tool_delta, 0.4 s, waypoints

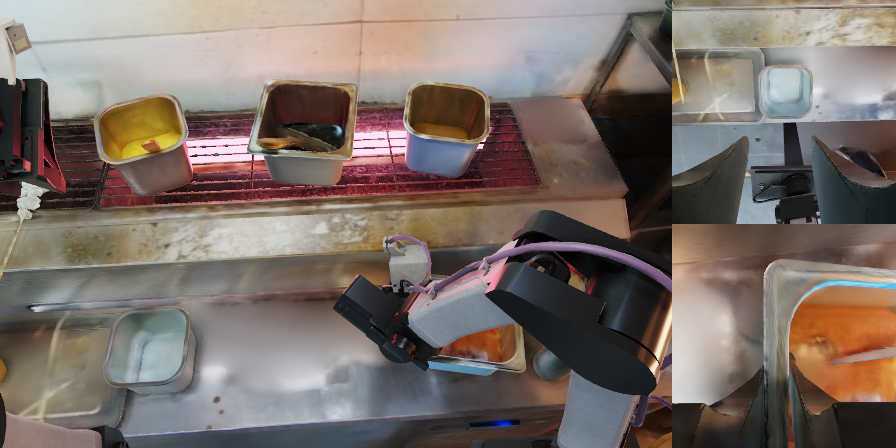R 148 752 321, 31 66 68, 94 -32 -12, 13. L -329 394 325, 0 88 48, 100 -2 5, 46. Camera 850, 0 83 56, 100 0 0

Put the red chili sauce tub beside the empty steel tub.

R470426405534513470487 L500500500500500500499
